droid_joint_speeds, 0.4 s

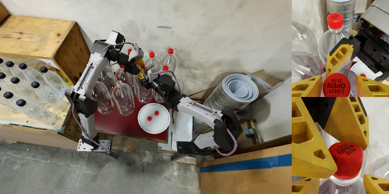R joints 45 82 56 21 5 -4, 341 15 309, 76 65 -9, 66 -75 7, 49. L joints -23 113 130 -76 54 51, 347 21 350, -2 -87 -50, -100 1 2, 38. Camera -145 -4 913, 49 0 -87, 2 -100 1

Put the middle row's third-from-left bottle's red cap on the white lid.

[0.00, 0.00, 0.00, 0.00, 0.00, 0.00, 0.49, -0.03, -0.11, -0.16, 0.15, -0.07, -0.17, 0.79]
